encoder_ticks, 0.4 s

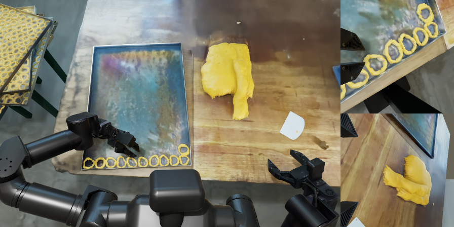R joints 25 -23 -73 -150 -5 71 89, 268 -439 192, 74 33 -58, 40 -92 -1, 103. L joints 35 110 21 -131 37 8 -54, 274 179 58, -21 -45 -87, -91 42 0, 21. Camera 37 13 1165, 37 1 -93, 5 -100 1
2338,1785,1216,336,1986,2853,3066,103,2449,3297,2283,552,2464,2141,1437,21

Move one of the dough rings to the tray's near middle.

2338,1785,1216,336,1986,2853,3066,103,2490,3336,2309,524,2488,2169,1498,20
